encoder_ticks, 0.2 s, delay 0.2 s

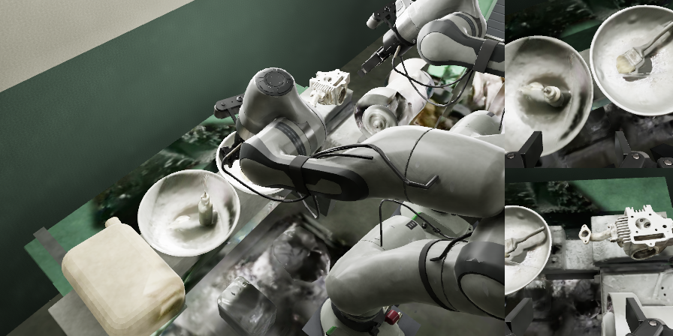R joints -5 -64 -8 -160 -2 125 -9, 346 -290 398, 48 0 -88, -1 -100 0, 88. L joints -8 -42 5 -156 -2 135 18, 413 196 336, 35 -11 -93, -35 -94 -2, 72. Camera -53 671 1070, 44 -48 -76, -74 -67 0
1992,1325,1963,223,2024,3468,1945,88,1959,1573,2102,277,2025,3581,2247,72

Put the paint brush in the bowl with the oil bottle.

1992,1325,1963,223,2024,3468,1945,88,1827,1844,2128,441,1961,3594,2415,54
